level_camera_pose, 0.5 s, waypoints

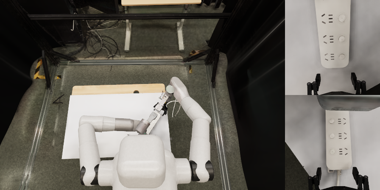R 132 1283 411, -29 87 -41, -82 0 57, 70. L 4 1287 236, 1 100 1, 82 0 -57, 70. Camera 1368, 0 92 39, 100 0 0
R533821353471587459418500557070 L501822309501600501582500443070

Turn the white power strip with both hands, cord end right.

R532826355471587459418500557070 L501827310502600501583499444070
